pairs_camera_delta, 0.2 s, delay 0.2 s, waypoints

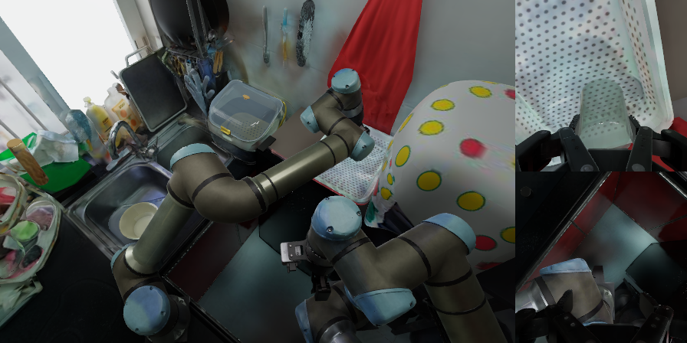R 139 253 711, 2 57 82, -4 -82 57, 87. L 367 -147 1060, 39 34 86, -49 -71 51, 63. Camera 1229, -3 -57 -82

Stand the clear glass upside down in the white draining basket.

R: position x=+0 y=+0 z=+0 rotation rx=-0.3 ry=+0.3 rz=+0.0 grip=+1 | L: position x=+1 y=+9 z=+18 rotation rx=+0.0 ry=+0.0 rz=+0.1 grip=-40
